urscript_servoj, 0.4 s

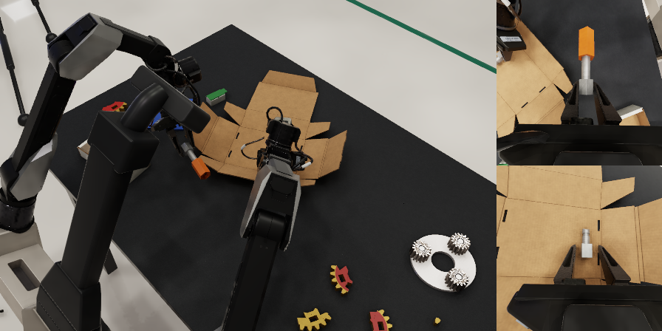R joints 35 135 -117 0 -17 -16, 543 16 22, 67 32 -66, 53 -84 12, 41. L joints -13 100 -87 49 -39 91, 335 157 104, -15 -66 -74, -98 22 1, 22. Camera -106 -516 964, 45 47 -76, 72 -69 0
servoj([0.6026, 2.3504, -2.0466, -0.0006, -0.3028, -0.2868]) # right
rq_move(147) # right
servoj([-0.2297, 1.7413, -1.5231, 0.8596, -0.6785, 1.5803]) # left
rq_move(197) # left

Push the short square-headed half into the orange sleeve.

servoj([0.6045, 2.3397, -2.0345, -0.0008, -0.3000, -0.2894]) # right
rq_move(255) # right
rq_move(255) # left
